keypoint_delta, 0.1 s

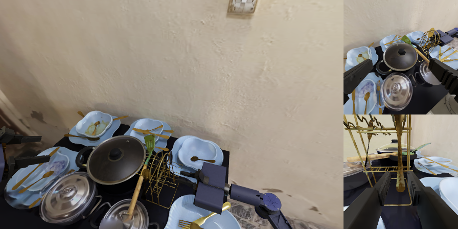R 42 528 282, -93 12 35, 35 0 94, 23. L -335 305 237, 58 57 58, 71 0 -70, 82. Base. Camera 626, 0 63 78, 100 0 0

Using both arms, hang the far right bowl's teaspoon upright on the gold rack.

R525490494500515495504518503 L500500500 B500500500
